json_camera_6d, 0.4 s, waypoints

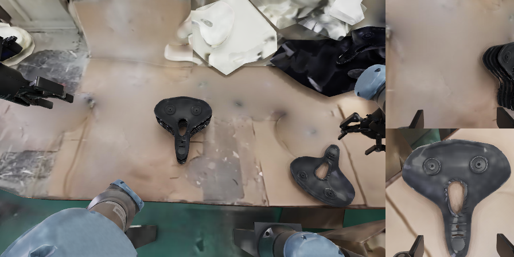R 547 59 648, -14 65 75, -77 -55 33, 86. L -379 -75 549, 39 23 89, 92 -15 -36, 86. Camera 753, -3 -45 -89
{"right": {"position": [0.547, 0.059, 0.648], "rotation": [-0.626, 0.528, -0.574, -0.767, -0.551, 0.329], "gripper": 0.086}, "left": {"position": [-0.379, -0.075, 0.549], "rotation": [-0.046, -0.962, 0.269, 0.921, -0.145, -0.361], "gripper": 0.086}}

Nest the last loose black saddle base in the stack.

{"right": {"position": [0.531, 0.122, 0.724], "rotation": [-0.620, 0.528, -0.581, -0.770, -0.554, 0.318], "gripper": 0.086}, "left": {"position": [-0.379, -0.075, 0.549], "rotation": [-0.047, -0.962, 0.270, 0.921, -0.147, -0.362], "gripper": 0.086}}
